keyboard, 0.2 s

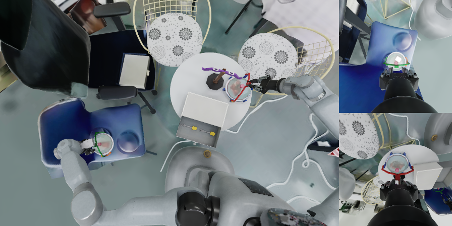R 428 979 281, -50 82 29, -49 1 -87, 22. L -481 1186 -65, -1 100 0, 36 0 -93, 42. Camera 1141, 0 99 12, 100 0 0

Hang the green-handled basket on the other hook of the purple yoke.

R> x10
